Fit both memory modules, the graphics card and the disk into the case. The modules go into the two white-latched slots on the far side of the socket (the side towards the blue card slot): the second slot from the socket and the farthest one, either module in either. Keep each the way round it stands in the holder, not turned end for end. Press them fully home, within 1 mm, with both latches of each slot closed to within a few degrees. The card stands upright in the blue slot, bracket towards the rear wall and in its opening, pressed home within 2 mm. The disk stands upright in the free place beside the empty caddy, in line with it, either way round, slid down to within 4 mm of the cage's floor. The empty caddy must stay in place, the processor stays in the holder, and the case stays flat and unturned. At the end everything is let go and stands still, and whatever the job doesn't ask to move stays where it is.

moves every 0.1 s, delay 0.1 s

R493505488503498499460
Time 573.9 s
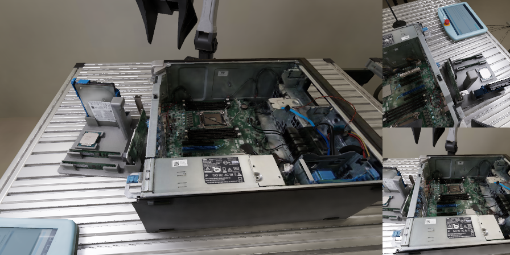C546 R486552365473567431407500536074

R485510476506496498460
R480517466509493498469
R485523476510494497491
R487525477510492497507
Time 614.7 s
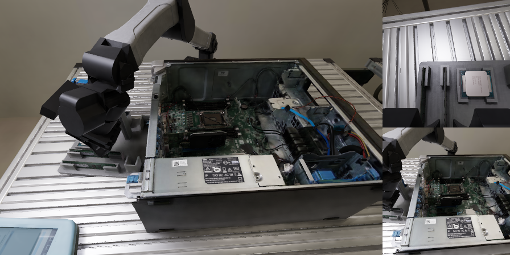C546 R444608327440580502507503600020

R500497498
R499495497
R499496497
R499495497
R499496497
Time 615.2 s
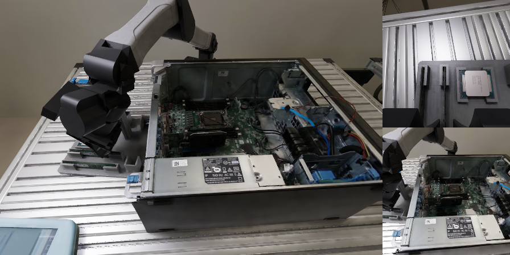C546 R444608327440580502507503600020

R500497498
R500499499
hold
hold
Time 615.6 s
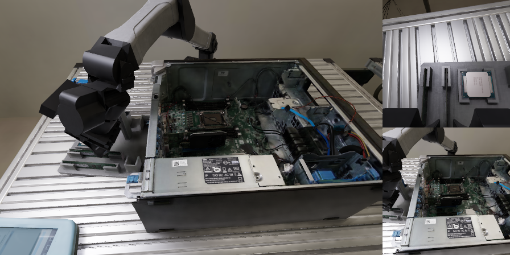C546 R444607326439579501507505600020

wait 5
R501500499500499500495
R500500499500499500495
R500500500500499500492
R500499500500500500493
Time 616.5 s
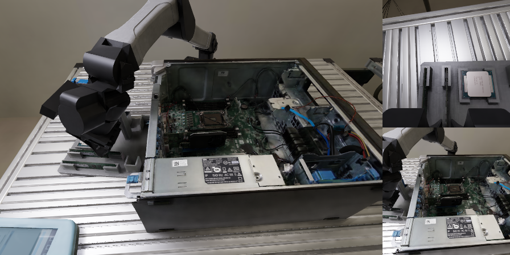C546 R444607326439580501507505600008

R500499501501500500495
hold
hold
hold
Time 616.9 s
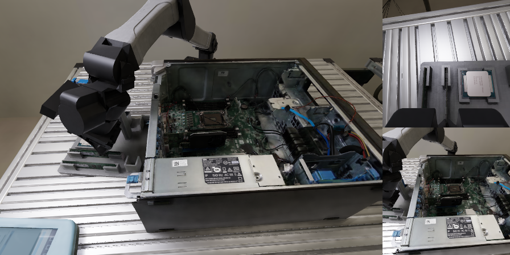C546 R444607326440580501507505600002

R499499499500500500505
hold
hold
R499502499
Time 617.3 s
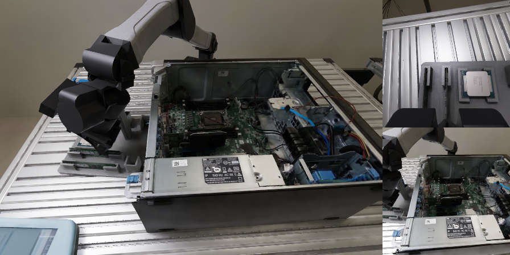C546 R444606326440580500507505600002

R500504500
R500504500
R500505501
R500505500
R500505501
R500504500
R500505501
R499504501
R499504501
R500501501
R500498501
R500495500
R500491500
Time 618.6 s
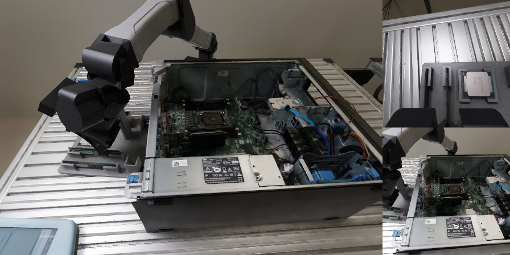C546 R444605326440580500507505600002

R499488499
R499488500
R500489500
R500489500
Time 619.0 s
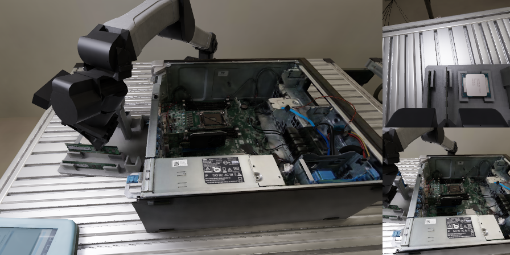C546 R444600326439580500507505600002

R500494501
hold
R500503501
R500503501
